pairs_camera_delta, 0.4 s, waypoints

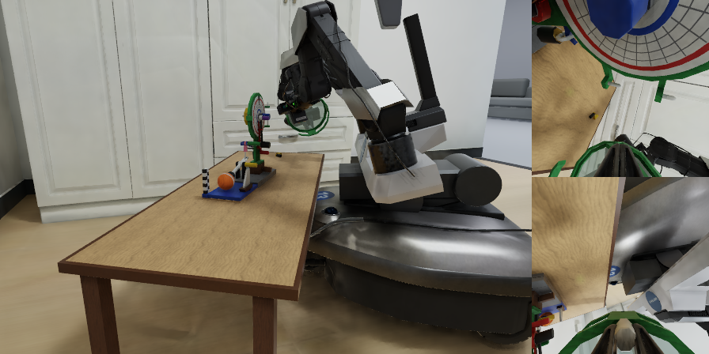R 169 -192 1306, 12 66 -74, 95 -28 -10, 14. L 73 -224 1174, -30 8 95, -33 -94 -3, 0. Camera 600, 0 -97 -25

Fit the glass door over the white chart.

R: position x=+17 y=-10 z=-20 rotation rx=-2.6 ry=+18.0 rz=-20.0 grip=-14 | L: position x=+0 y=+0 z=+0 rotation rx=+0.0 ry=+0.0 rz=+0.0
